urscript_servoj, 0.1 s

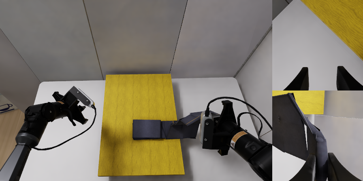R joints 43 49 -66 -27 66 -54, 227 -223 387, 75 17 -64, 64 5 77, 12. L joints -4 79 -61 -17 44 50, 352 235 249, 53 -24 -81, -65 -73 -21, 29. Camera -12 15 941, 53 -1 -85, -2 -100 0
servoj([0.7471, 0.8624, -1.1481, -0.4680, 1.1531, -0.9441]) # right
rq_move(225) # right
servoj([-0.0718, 1.3717, -1.0668, -0.3010, 0.7603, 0.8719]) # left
rq_move(180) # left

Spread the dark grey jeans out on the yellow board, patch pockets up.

servoj([0.8228, 0.9336, -1.2410, -0.5812, 1.1462, -0.8735]) # right
rq_move(255) # right
servoj([-0.0470, 1.4900, -1.2049, -0.4364, 0.8969, 1.1135]) # left
rq_move(178) # left
